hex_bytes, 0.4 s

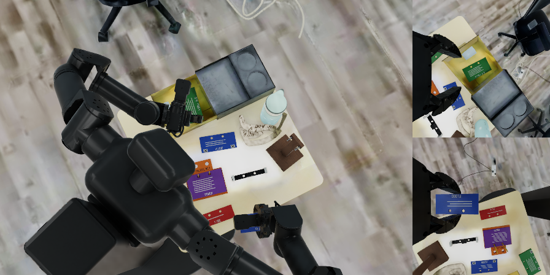R 187 1862 68, -14 99 -2, -12 0 99, 64. L -78 1850 457, 11 96 26, 98 -5 -21, 88. Camera 1981, 0 98 20, 100 0 0

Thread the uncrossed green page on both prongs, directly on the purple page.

8037FC8028008008008197FD874A328B0661546296
